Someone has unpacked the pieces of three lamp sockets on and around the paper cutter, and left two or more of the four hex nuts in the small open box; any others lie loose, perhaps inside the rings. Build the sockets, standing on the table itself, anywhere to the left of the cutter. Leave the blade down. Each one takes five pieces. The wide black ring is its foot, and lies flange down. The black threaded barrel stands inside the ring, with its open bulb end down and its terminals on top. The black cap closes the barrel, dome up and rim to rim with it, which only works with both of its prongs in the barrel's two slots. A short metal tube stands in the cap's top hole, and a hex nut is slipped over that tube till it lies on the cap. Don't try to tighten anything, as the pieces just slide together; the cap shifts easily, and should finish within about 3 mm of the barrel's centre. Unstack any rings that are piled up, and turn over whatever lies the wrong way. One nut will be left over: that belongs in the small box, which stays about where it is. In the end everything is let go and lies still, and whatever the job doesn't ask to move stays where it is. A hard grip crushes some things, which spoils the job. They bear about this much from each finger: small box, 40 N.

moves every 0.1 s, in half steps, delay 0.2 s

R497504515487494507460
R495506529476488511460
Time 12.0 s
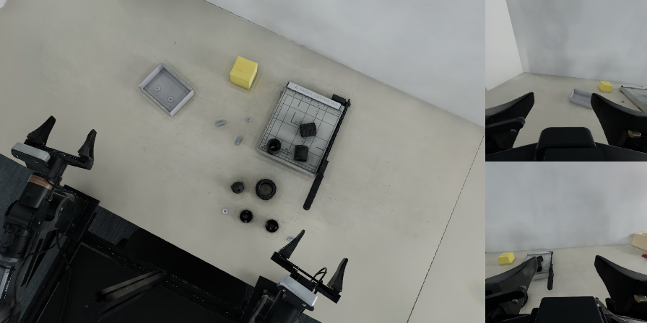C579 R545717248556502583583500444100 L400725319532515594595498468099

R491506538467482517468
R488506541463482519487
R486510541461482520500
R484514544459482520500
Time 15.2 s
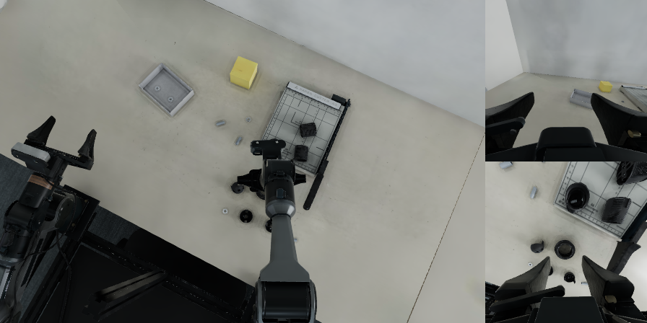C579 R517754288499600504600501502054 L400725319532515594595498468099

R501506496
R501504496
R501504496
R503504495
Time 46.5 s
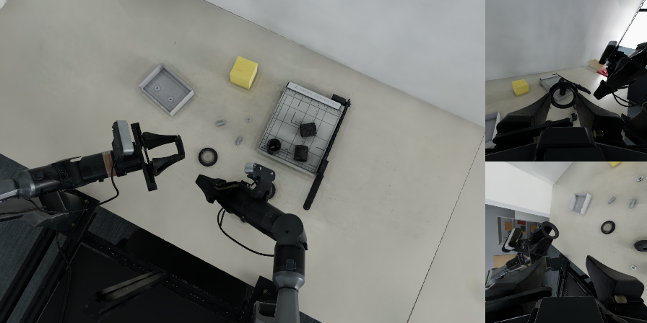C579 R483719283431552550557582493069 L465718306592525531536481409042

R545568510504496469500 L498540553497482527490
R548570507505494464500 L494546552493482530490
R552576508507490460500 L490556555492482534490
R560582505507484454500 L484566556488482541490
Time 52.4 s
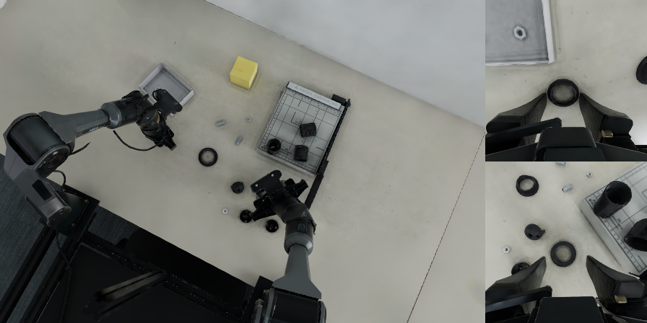C579 R518768284479590538585498553069 L440775326499600499569500427056

R490522510 L503472504
R493512505 L505464505
R495504505500498502500 L510460512505500495500
R494502503 L513460516507500493500
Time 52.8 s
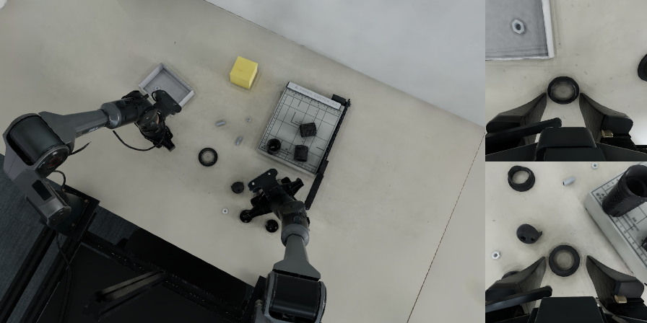C579 R517773285479590538585498552069 L439774325496600497569500427056

R494500503 L515462515507500493500
R494500503 L515464515507500493500
R494500503 L515464515507500493500
R493500503500498502500 L513464516507500493500
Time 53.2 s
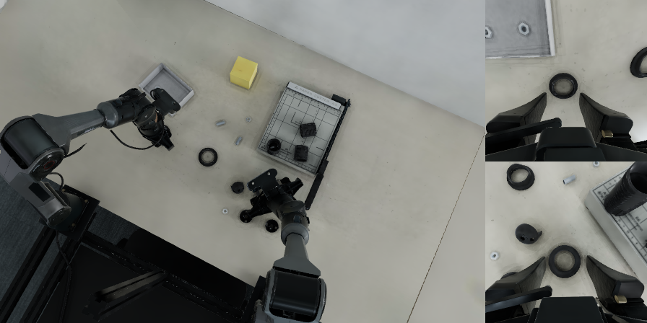C579 R517774285479590537585498552069 L439770325497600497569500427056

R494500503 L513470516507500493500
R494498503 L513476516507498493500
R494498503 L515480513507498495500
R494496503 L515482513507498495500
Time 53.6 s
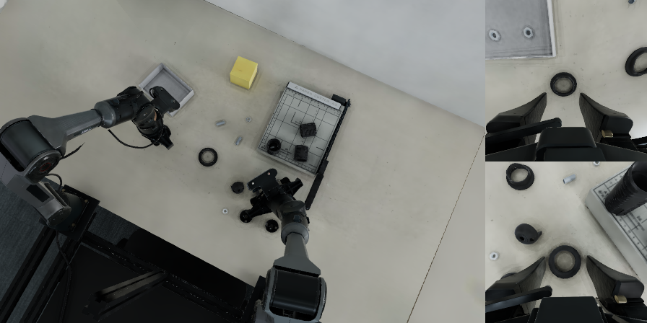C579 R517774285479590537585499552069 L439768325497600498569500427056

R494496503 L515482513507500493500
R494498503 L513482516507500493500
R494498503 L510484512505500495500
R496498503 L508490509
R498498500500500500472 L505496503
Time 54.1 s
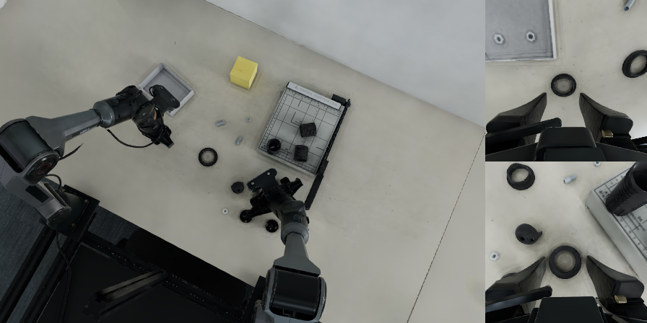C579 R516774285478590537585499553069 L440766326499600500569500427056

R498498500500500500472
R498498500500500500485
R500500500500500500488
R500500500500500500488
